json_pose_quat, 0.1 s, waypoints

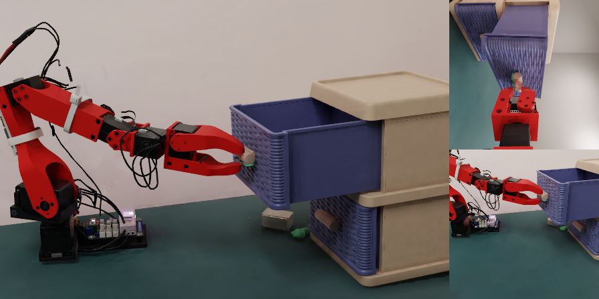R 164 -66 128, 92 -38 -11, 10 -5 99, 10. Camera 69 -628 287, 15 95 -27, 99 -16 0
{"arm": {"position": [0.164, -0.066, 0.128], "rotation": [0.552, 0.620, 0.412, 0.375], "gripper": 0.010}}

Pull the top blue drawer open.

{"arm": {"position": [0.169, -0.063, 0.132], "rotation": [0.551, 0.618, 0.414, 0.378], "gripper": 0.000}}
